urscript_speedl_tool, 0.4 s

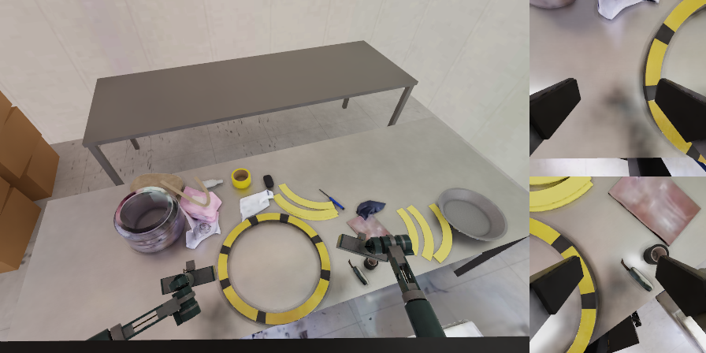R 334 896 395, 14 92 37, 94 -1 -34, 76. L -242 895 293, -11 93 36, 96 1 26, 76. Base. Camera 1034, 0 77 64, 100 0 0

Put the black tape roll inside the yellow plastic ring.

speedl(in_tool([-0.010, 0.071, 0.082, -0.03, 0.00, 0.13]), a=5) # right
rq_move(12) # right
speedl(in_tool([0.001, 0.001, 0.000, 0.00, 0.00, 0.00]), a=5) # left
rq_move(13) # left
set_base([0.000, 0.000, 0.000])
